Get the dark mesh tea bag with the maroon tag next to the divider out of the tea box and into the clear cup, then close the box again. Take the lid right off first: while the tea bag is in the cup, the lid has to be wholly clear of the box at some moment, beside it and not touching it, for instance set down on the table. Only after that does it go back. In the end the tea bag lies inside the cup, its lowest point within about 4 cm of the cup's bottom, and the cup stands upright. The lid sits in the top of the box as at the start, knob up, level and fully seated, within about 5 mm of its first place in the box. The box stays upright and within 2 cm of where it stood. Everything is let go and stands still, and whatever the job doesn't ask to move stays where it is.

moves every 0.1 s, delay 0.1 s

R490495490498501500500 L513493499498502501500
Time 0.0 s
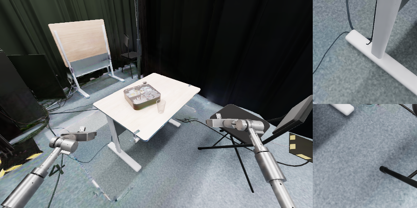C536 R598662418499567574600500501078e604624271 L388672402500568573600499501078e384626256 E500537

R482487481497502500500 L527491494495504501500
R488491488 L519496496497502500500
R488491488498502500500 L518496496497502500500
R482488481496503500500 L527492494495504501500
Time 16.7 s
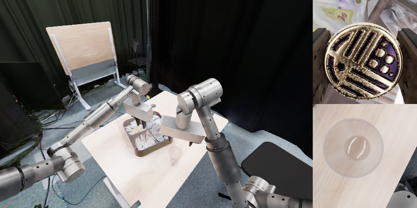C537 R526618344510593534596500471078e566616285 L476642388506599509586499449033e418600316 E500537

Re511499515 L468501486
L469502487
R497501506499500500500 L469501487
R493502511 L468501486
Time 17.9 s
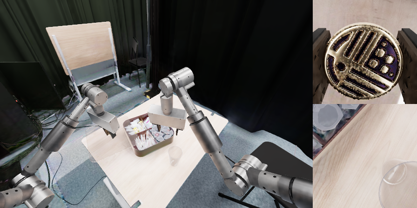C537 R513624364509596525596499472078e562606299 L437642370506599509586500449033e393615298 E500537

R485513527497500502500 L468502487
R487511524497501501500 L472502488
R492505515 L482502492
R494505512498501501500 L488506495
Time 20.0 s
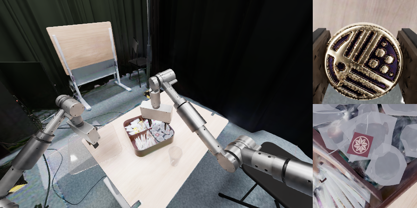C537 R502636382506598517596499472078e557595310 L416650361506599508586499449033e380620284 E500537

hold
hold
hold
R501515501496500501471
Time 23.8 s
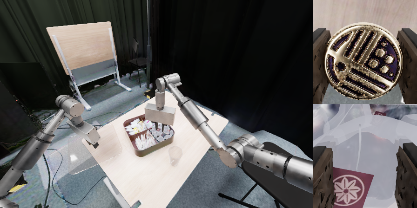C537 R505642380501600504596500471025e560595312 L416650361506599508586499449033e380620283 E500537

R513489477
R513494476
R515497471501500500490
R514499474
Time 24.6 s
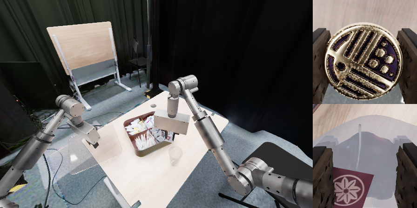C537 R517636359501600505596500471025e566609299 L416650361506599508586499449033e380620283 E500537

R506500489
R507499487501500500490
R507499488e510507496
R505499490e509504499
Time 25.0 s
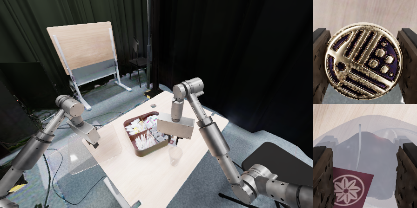C537 R520635353501600506596500471025e569612295 L416650361506599508586499449033e380620283 E500537

R505499492
R504500494
R503500495
R503500495
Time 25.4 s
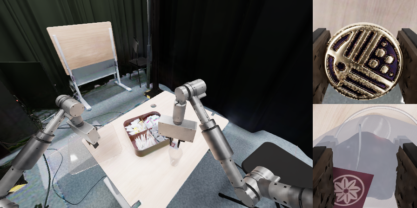C537 R521635349501600506596501471025e571614293 L416650361506599508586499449033e380620283 E500537

R503500495
R503500495
R502500497e506501502
Re505500504
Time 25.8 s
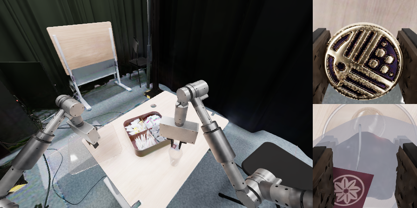C537 R523635347501600506596500471025e571615292 L416650361506599508586499449033e380620283 E500537

hold
hold
hold
R500515499499500500490
R500528499498500500490
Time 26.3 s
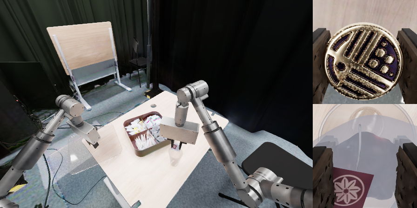C537 R523636347501600505596500471025e573615293 L416650361506599508586499449033e380620283 E500537

R501529498498500500490
R500516498
R500513499498500501490
R500515500
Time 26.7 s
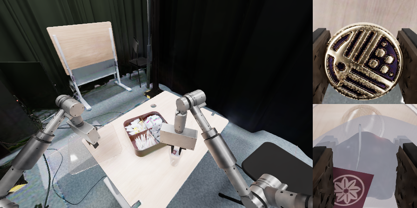C537 R523646346501600503596499471025e575618289 L416650361506599508586499449033e380620283 E500537

R500514499
R500511500
R500509500499499500490
R501508500
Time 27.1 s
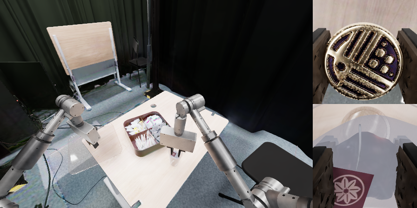C537 R523651347501600502596500471025e576619287 L416650361506599508586499449033e380620283 E500537

R500506500
R500505500e505501502
R500505500499500500490e506501503
R501506500
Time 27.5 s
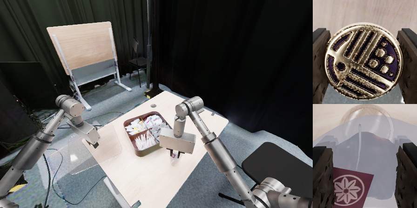C537 R523654346501600501596500472025e577619287 L416650361506599508586499449033e380620283 E500537

R500504500
hold
hold
hold
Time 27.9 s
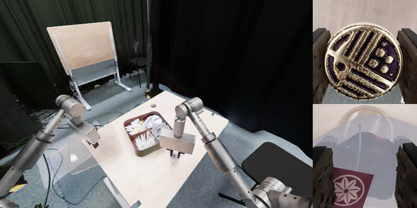C537 R523655346501600500596499472025e578619287 L416650361506599508586499449033e380620283 E500537

hold
R500500500500500500514
hold
R500500500500500500496
hold
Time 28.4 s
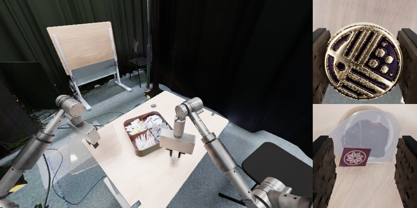C537 R523655346501600500596499472030e578619287 L416650361506599508586499449033e380620283 E500537

hold
hold
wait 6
R500490500
R500480500
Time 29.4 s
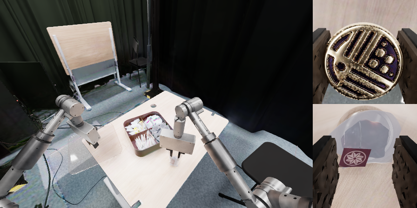C537 R523655346501600500596499472028e577619288 L416650361506599508586499449033e380620284 E500537

R500473500 L506493503
R500467500 L511486505
R499470500 L512486505
R502473496 L520489509
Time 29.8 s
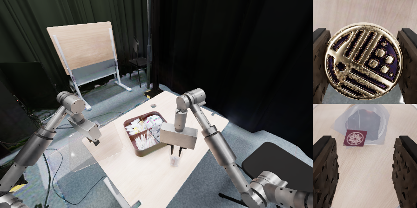C537 R523643346501600500596499472028e575617291 L418646363505599509586500449033e382619287 E500537

R507472492 L528490513
R506477492 L526492511
R510483487 L527495511
R515486481 L531498513
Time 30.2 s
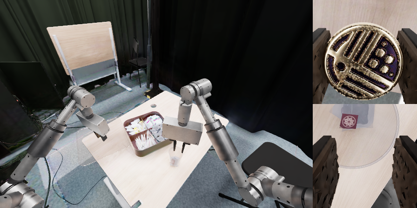C537 R526632343501600500596500472028e574615294 L429642367506599509586500449033e388617294 E500537

R514488482 L528499512
R513491484 L528499513
R512492485 L531499514
R507496492e499503494 L519498508e512495509
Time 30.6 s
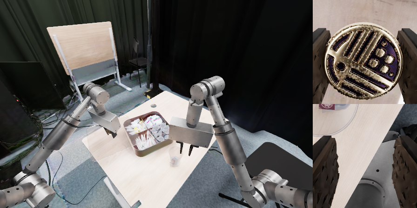C537 R532627335500600500596500472028e576616292 L441642373506599509586500450033e395614301 E500537

R506497494 L514498506
R505497495 L523500510
R501499498 L530499513
L529498512
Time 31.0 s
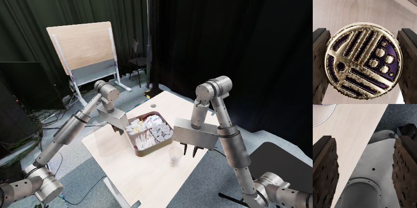C537 R534626333501600501596500471028e577617291 L450642377505599509587500450033e401611305 E500537

L529498512
L531499513
L528498512
L528498512
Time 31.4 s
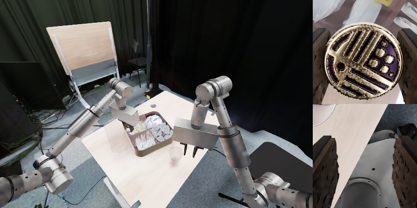C537 R534626333501600501596499471028e577617291 L462642382506599509586500450033e410606311 E500537

L531498513
L529498512
L525500511
L521502509
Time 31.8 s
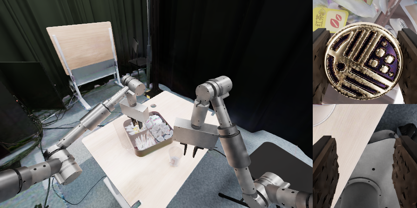C537 R534626333501600501596499471028e577617291 L474642388505599509586500450033e417600316 E500537

L518501507
L515501506
L512501505
L508500503
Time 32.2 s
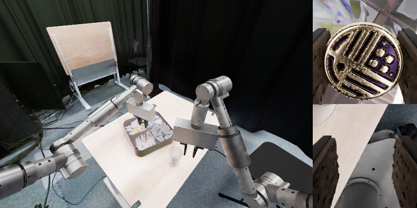C537 R534626333501600501596499471028e577617291 L481643391505599509586500450033e422596318 E500537

L506502502
L505504502
L504503502
L503503502
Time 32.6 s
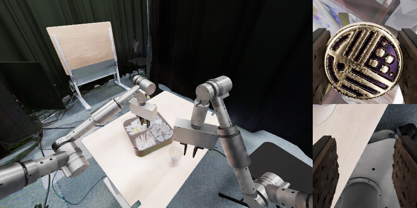C537 R534626333501600501596499471028e577617291 L484644392506599509586500450033e424595319 E500537

L504503501
L504503501
L503503501
hold
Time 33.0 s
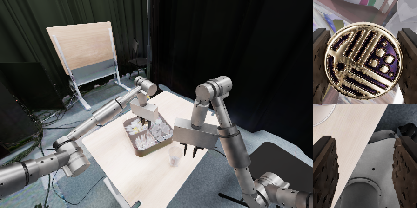C537 R534626333501600501596499471028e577617291 L485646393506599509586499450033e425594319 E500537

hold
hold
hold
R500500500500500500540 L501504499
R500500500500500500540 L502507499
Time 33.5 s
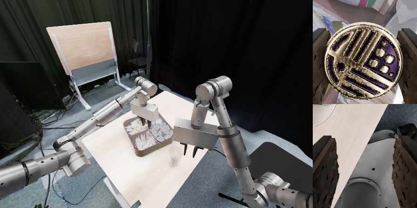C537 R534626333501600501596499471037e577617291 L485646393506599509586499450033e425594319 E500537

R500500500500500501531 L502507499
R500500500500500500511 L501504500
L500504500
L500505500
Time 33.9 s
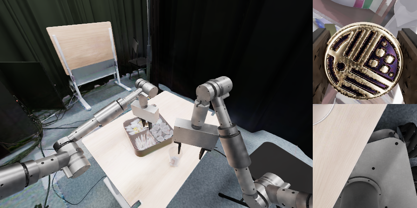C537 R535626333501600500596500471078e577617291 L486648393506599509586499450033e425594318 E500537

L500505500
L500505500
L500505500
L500503499
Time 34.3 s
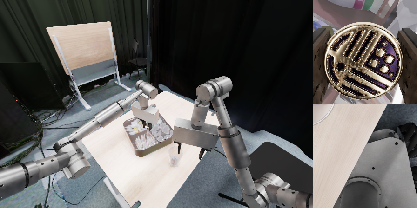C537 R535626333501600500596500471078e577617291 L486651393506599509587499450033e425595318 E500537

hold
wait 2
L500500500500500500540
L499500500500500500540
L500500500500500500534
